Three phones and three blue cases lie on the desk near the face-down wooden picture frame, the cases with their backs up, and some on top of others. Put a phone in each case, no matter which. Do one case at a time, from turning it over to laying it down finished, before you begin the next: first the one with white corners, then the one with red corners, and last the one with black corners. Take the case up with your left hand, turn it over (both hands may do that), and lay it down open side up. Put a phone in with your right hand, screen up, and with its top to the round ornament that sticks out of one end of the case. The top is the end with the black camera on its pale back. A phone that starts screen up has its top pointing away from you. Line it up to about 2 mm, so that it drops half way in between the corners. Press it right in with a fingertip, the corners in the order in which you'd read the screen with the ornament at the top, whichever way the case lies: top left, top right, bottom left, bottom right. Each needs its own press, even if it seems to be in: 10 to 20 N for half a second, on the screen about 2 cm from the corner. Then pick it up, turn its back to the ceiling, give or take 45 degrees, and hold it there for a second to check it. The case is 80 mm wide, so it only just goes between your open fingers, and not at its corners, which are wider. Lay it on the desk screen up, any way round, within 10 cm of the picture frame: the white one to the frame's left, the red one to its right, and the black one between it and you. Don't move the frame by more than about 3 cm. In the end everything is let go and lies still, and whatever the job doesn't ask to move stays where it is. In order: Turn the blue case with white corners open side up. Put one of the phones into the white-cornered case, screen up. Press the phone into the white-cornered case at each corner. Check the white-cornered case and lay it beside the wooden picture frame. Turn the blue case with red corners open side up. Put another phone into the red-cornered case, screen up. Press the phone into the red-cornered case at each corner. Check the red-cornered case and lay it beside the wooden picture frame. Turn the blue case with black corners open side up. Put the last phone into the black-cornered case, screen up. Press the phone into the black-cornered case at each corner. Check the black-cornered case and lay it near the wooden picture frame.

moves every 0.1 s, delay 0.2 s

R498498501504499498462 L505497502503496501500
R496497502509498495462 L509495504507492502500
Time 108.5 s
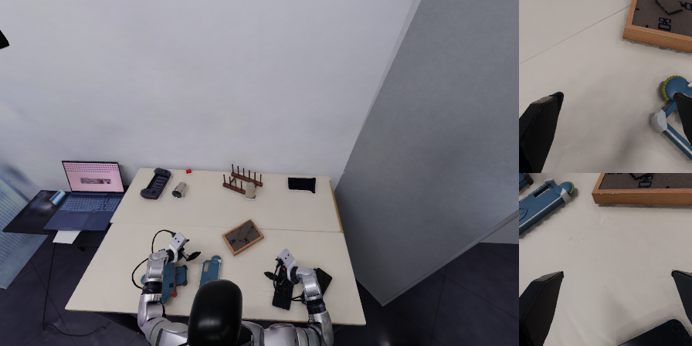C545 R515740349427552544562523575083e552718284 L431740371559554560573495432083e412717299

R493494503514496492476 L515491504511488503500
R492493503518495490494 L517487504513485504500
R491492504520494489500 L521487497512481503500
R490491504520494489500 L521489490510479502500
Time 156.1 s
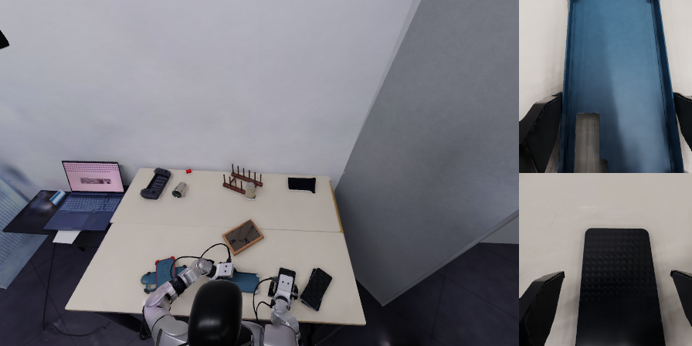C545 R531749336522558579596499473081e534729259 L477758339572569491488500401079e417714307

hold
L499501500500500500514
hold
hold
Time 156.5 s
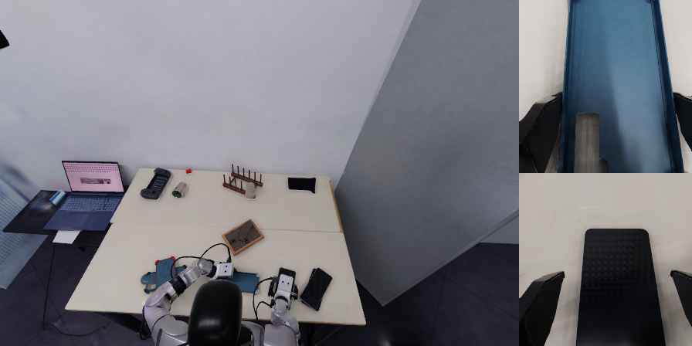C545 R531749336523558579596499473081e534729259 L477758339572569492489500401080e417714307

hold
hold
hold
R502494506 L500495499
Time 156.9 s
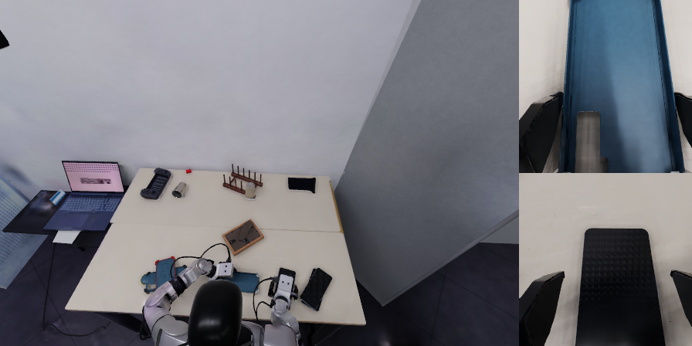C545 R531749336523558578596499473081e534729259 L477758339572569492489500401082e417714307

R504487511 L500491500
R506484513 L498484500500500499500
R506486512 L496478500500500496500
R505494507 L485474500499500491500
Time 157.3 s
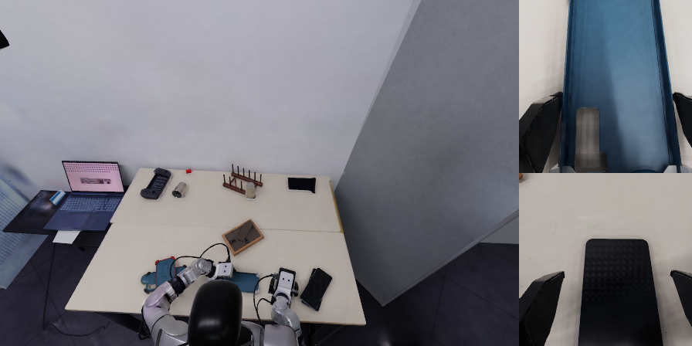C545 R532746339523557579596499473081e535729263 L476757339571570492489500401082e416713306

R504501502500501500500 L477472500499500486500
R504508497 L473474501499500483500
R502510496 L475476502499500484500
R501509495 L479479503500500486500
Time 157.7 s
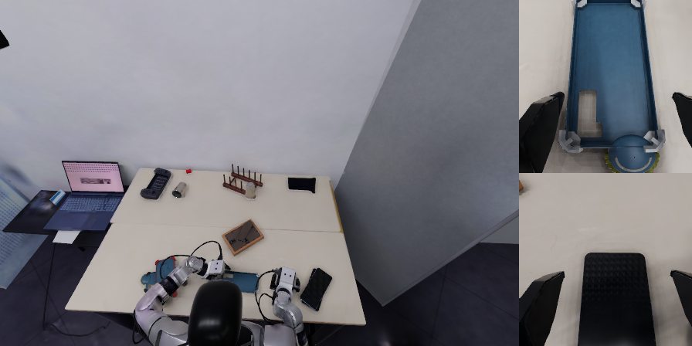C545 R533744341523558579596500473081e535730267 L469750339577563491489499401082e411711303

R501507496e505495490 L482483502500500488500
R501504498e506496494 L489489502500500492500
R500504498 L491490502500499493500
R500505497 L491491502500499494500
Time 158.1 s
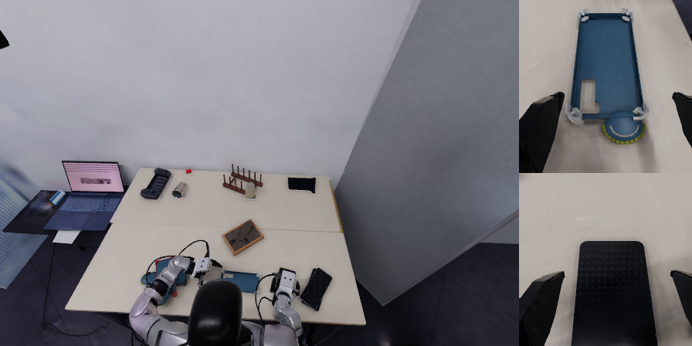C545 R533748339523558578596499472081e536729263 L462745339585552490489499401082e409710300

R501506496 L491491502500499494500
R501504497 L491492502500499495500
R501504498 L491493501500499495500
R501504498 L491493501500499495500
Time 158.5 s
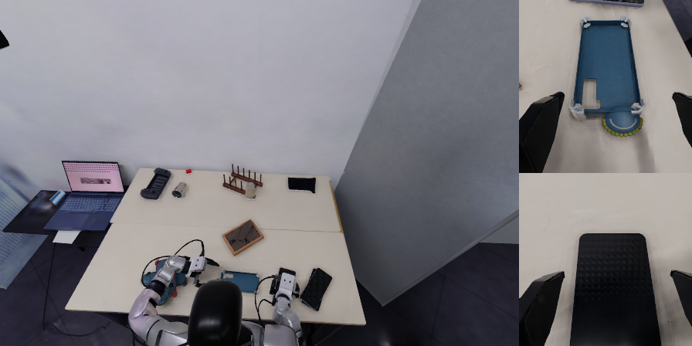C545 R533750338523558578596500472081e536728260 L459743339588547490489500401082e408710299

R501504497 L492493501500499495500
R501503498 L494494502500499496500
L497496501
Re504498500 L499497501e498495502
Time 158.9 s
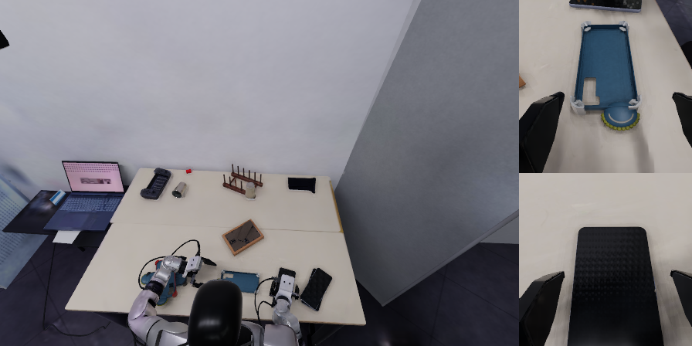C545 R532751337523558578596500472081e536728259 L456741339590543490489500401082e408710299

Re504498500 L500497501e498495502
L500498501
L500498501
L500498501
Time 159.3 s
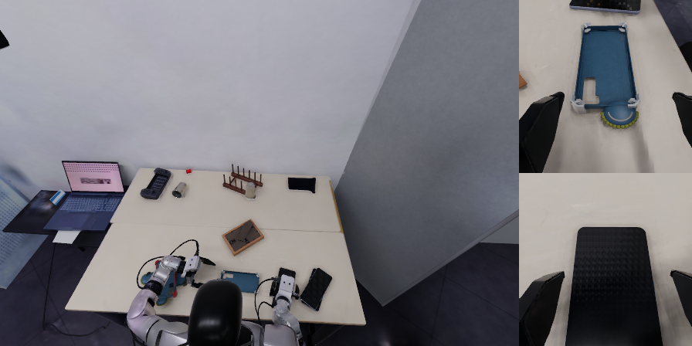C545 R533751337523557579596499472081e537727259 L456741339590542490489500401082e408709299

hold
hold
hold
hold
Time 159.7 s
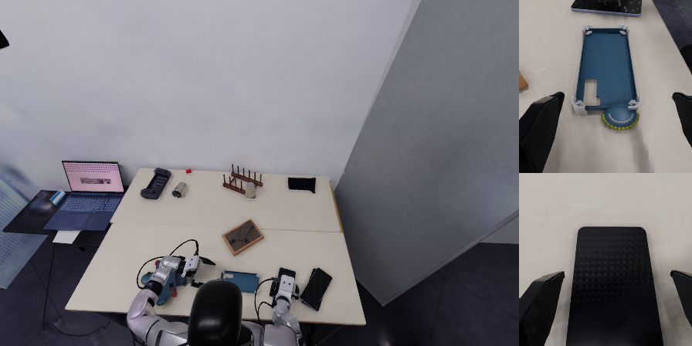C545 R533751337523557579596499472081e537727259 L456740339591541490490500401082e408710299

hold
hold
R499503499498501502500
R499506499495501504500
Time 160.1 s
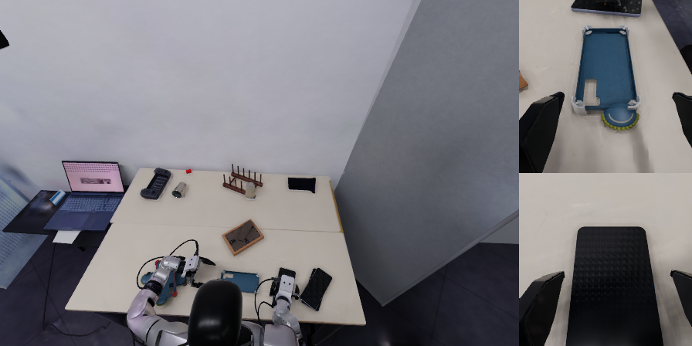C545 R533751337523557579596499472081e537727259 L456740339591541490490500401082e408709299

R499509499494501504500
R499510500494501503500
R499508500496501502500
R499507501497500501500
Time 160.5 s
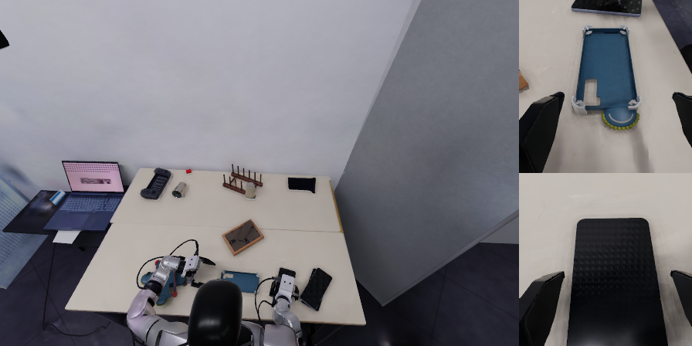C545 R532754336522562576596501471081e537728260 L456740339591541491490500401082e408709299

R500507501
R500506501499500501500
R499506501499500501500
R500506501499500501500
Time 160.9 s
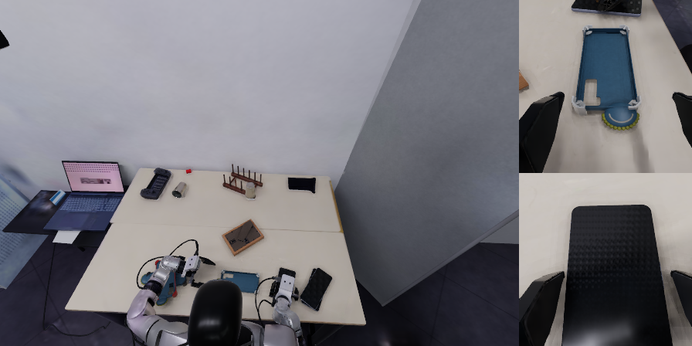C545 R532757336522565573596501470081e536728261 L456740339591541491490500401082e408709299

R500504502
R499501502
R499500502
hold
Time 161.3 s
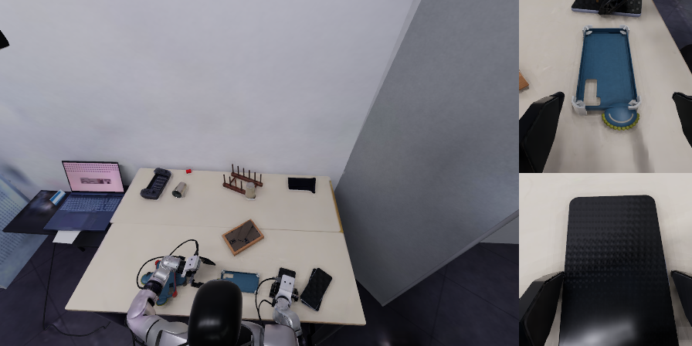C545 R532759336521567572595502470081e536728261 L456740339591541491490500401082e408709299

hold
hold
hold
hold
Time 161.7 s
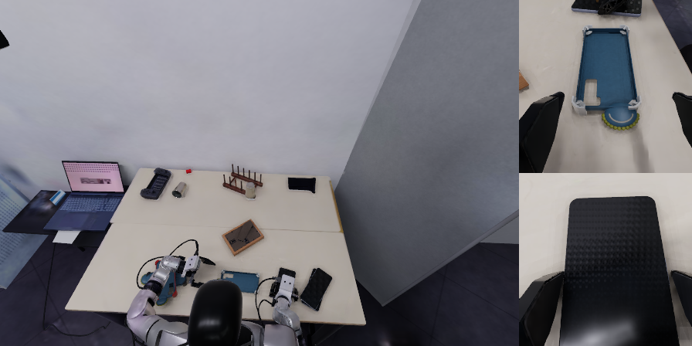C545 R532759336521566572595502470081e536728261 L456740339591541491490500401082e408709299

hold
R500500500499500500478
R500500500500500500478
R500500500500500500486
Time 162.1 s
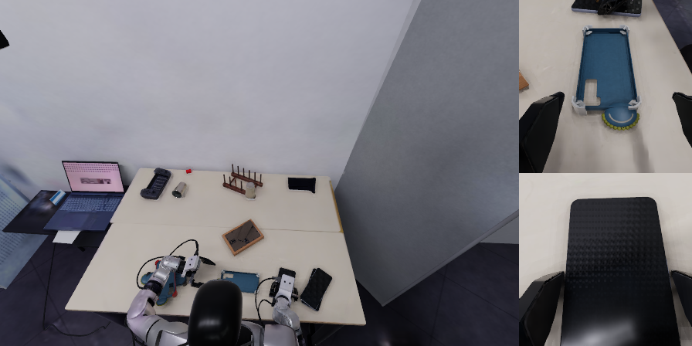C545 R532759336521566572596502470078e536728261 L456740339591541491490500401082e408709299

R501500500500501500485
R501500499500501500485
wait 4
R500494500
R500487500
R497478502500497500490
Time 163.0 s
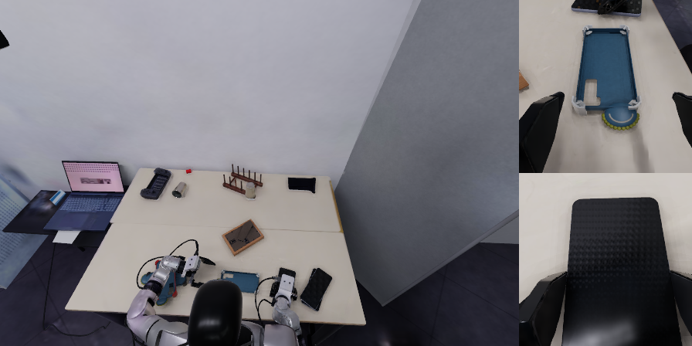C545 R532758336521566572595502470075e536729262 L456740339591541491490500401082e408709299

R494471506502495501490
R487468509502489500490
R483468511501484500490
R477469513501479500490
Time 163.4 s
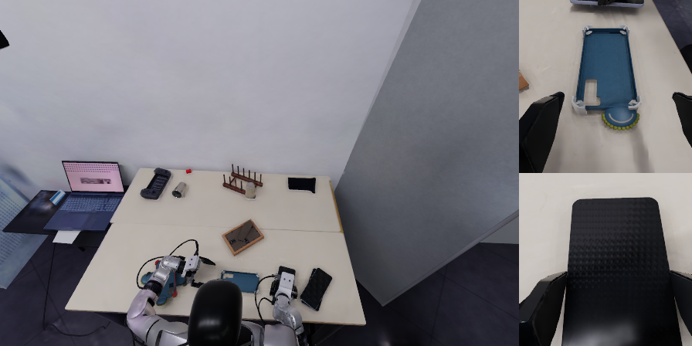C545 R531752337518567572597502474075e537729265 L456740339591541491490500401082e408709299

R475470513500477500490
R473472512500476500490
R474475511499477500490
R475481508499477500490
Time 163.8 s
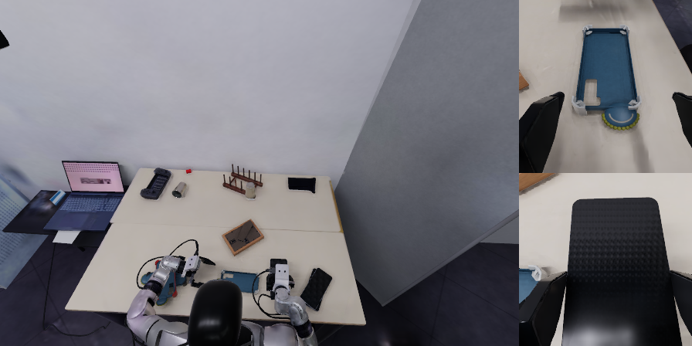C545 R523741341500566575600501499075e543727275 L456740339591541491490500401082e408709299

R474484507498477501490
R474487506499477501490e516476523
R475487506499477500490e515475522
R476489506500477500490
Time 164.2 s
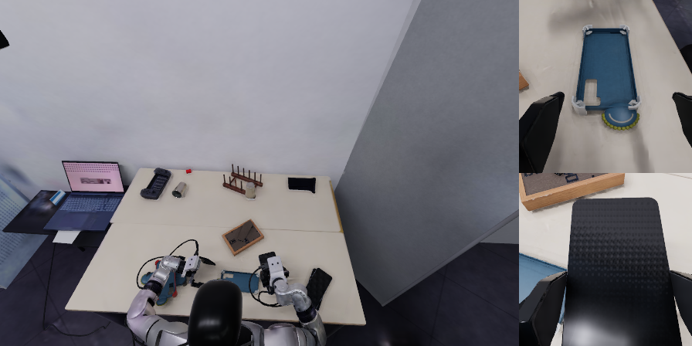C545 R514734344480567572596500527075e548721286 L456740339591541491490500401082e408709299

R476489508500478501490
R480495505500478500490e502487517
R480498504500479500490e503486514
R481501503502479499490
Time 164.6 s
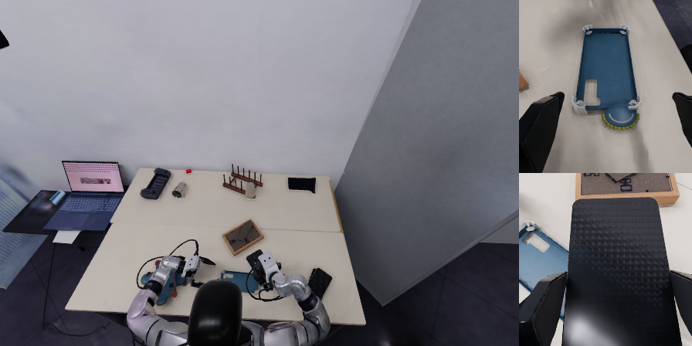C545 R504732345459568561583501555075e551715294 L456740339591541491490500401082e408709299

R478500505503479500490
R480502505503479500490
R480502504503478500490
R481507502503479500490
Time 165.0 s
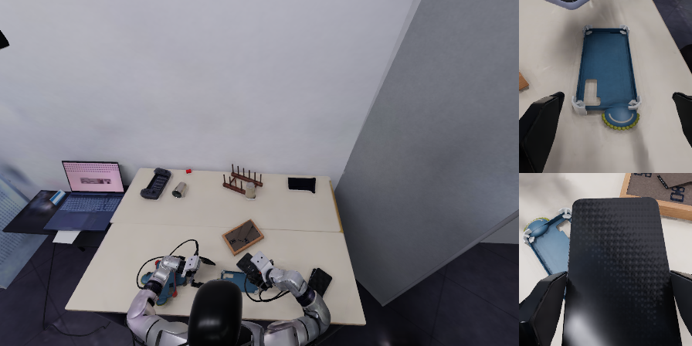C545 R496734343443569545564503577075e551712297 L456740339591541491490500401082e408709299

R480510500504478500490
R479514499504478500490
R482514500504479500490
R487508502504486500490
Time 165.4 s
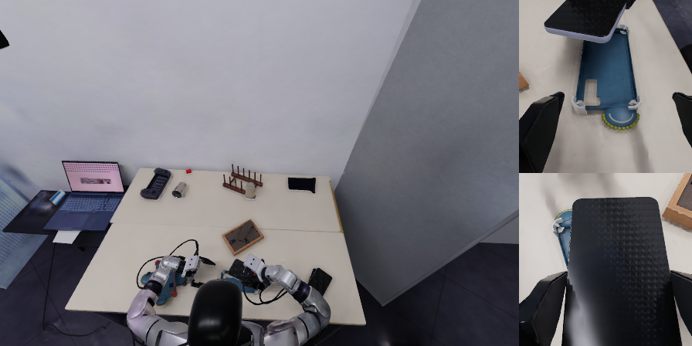C545 R488739341433569526541505591075e551710300 L456740339591541491490500401082e408709299

R490506503504489501490
R490505504504491501490
R491504505504491501490
R492502506504493501490
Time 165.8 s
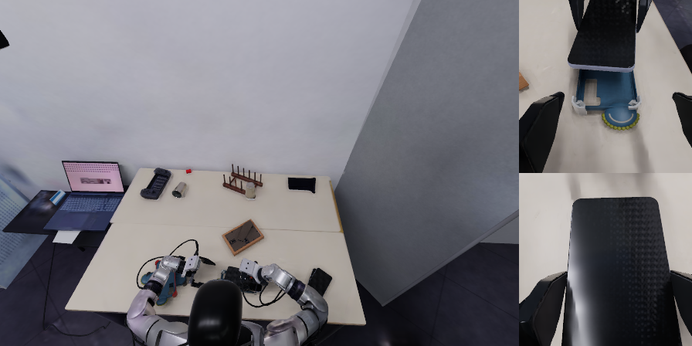C545 R484745338429569513523505597075e549710303 L456740339591541491490500401082e408709299

R495498507504495501490
R496497508504497501490
R497497509504498501490
R496498509504498501490
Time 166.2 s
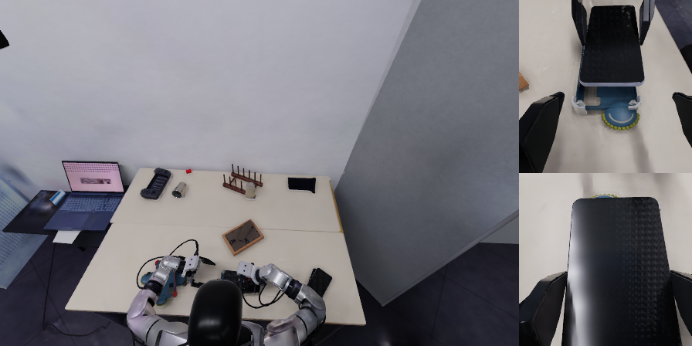C545 R482749337428569507515505599075e548711304 L456740339591541491490500401082e408709299

R496499509504498501490
R497498509504498501490
R498495509505499502490
R498493509504500502490
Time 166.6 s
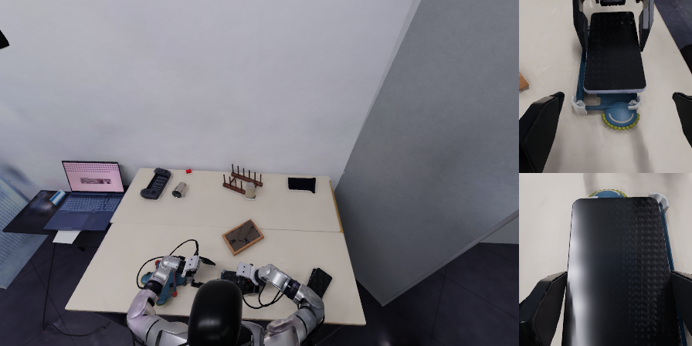C545 R481751336428569505512505599075e547712304 L456740339591541491490500401082e408709299

R498491509504500502490
R499492510504500501490
R499492509504500501490
R499492510504501501490
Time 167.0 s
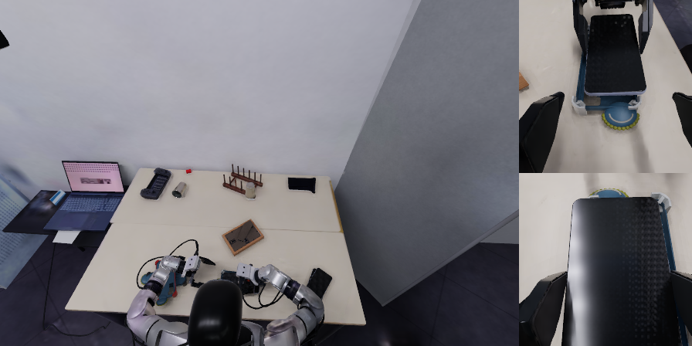C545 R481752336428569505511505599075e547712304 L456740339591541491490500401082e408709299

R499492508503501501490
R499494506
R500497503
hold
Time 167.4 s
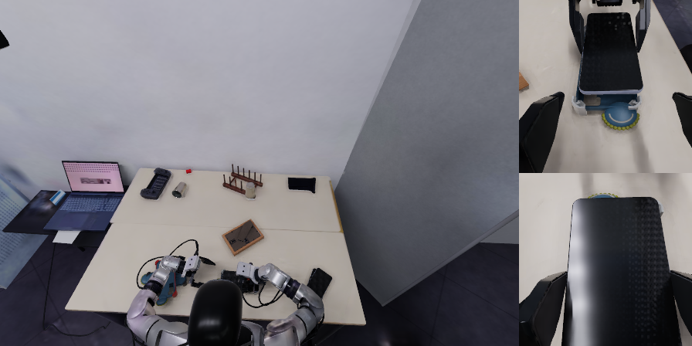C545 R480751338427568506511502599075e547712304 L456740339591541491490500401082e408709299

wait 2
R498501502500500502490
R495502503500500503490
R495503503500500504490
R497505500
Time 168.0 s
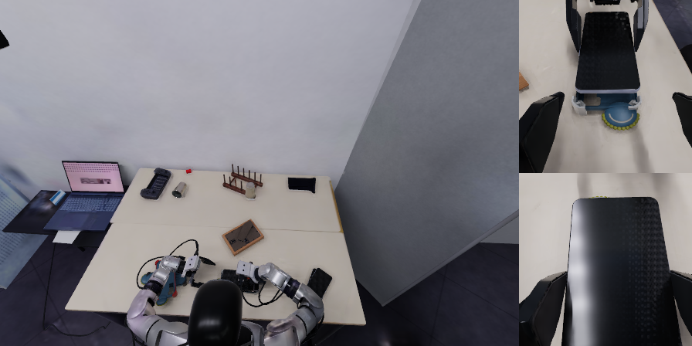C545 R480750339426567507511502599075e546712304 L456740339591541491490500401082e408709299

R499506498
R499505497
R499504497
R498503497
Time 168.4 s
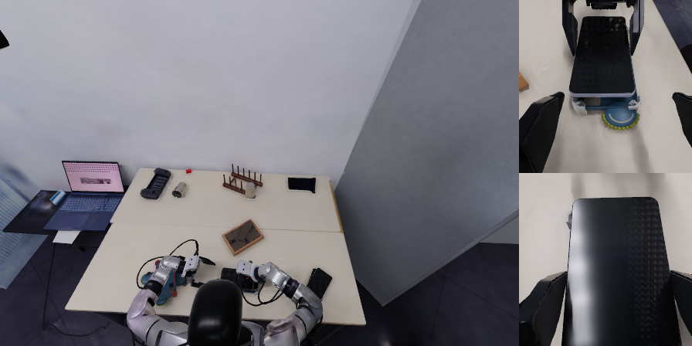C545 R479751340425565508512501599075e546713304 L456740339591541491490500401082e408709299

R498503497
R499503496
R499503497
R499502497
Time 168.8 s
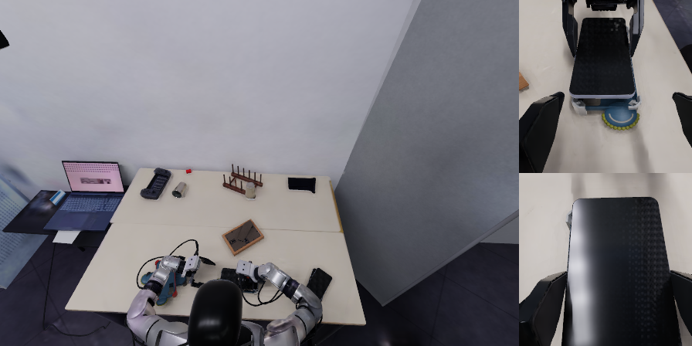C545 R479751340425565508512501599075e546713304 L456740339591541491490500401082e408709299

hold
hold
hold
hold
